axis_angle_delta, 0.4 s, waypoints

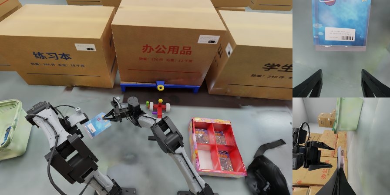R 354 304 134, -35 94 0, 11 4 -99, 2. L 245 409 169, 20 -23 -95, -70 -71 2, 62. Camera -57 55 863, 62 2 -79, 5 -100 1

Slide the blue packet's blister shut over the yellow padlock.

right position: 0.0 0.0 0.0; rotation: 0.35 -0.94 0.00 47.8; gripper: 0.0
left position: 6.1 -1.4 1.8; rotation: -0.04 -0.17 0.98 21.8; gripper: 9.4
